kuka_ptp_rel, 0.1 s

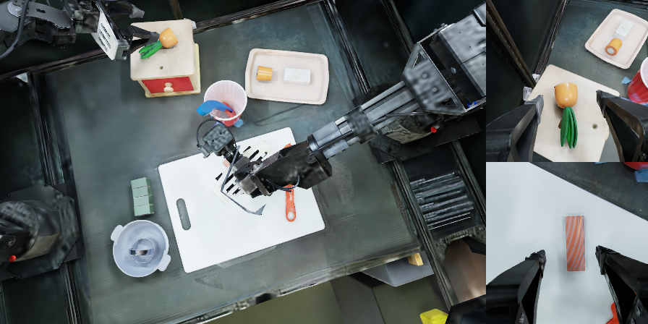R joints 9 20 12 -25 52 88, -4 -24 57, 31 18 -93, 46 -89 -2, 53. L joints 50 4 18 119 -33 -102, 318 66 204, 22 -79 -57, -96 -27 0, 57. Camera -120 -8 723, 19 -6 -98, -29 -96 0

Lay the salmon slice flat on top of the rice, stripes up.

R: PTP_REL {A1 -0.08, A2 0.31, A3 0.17, A4 -0.10, A5 -0.47, A6 0.23}
R: GRIP(47.5)
L: GRIP(57.6)
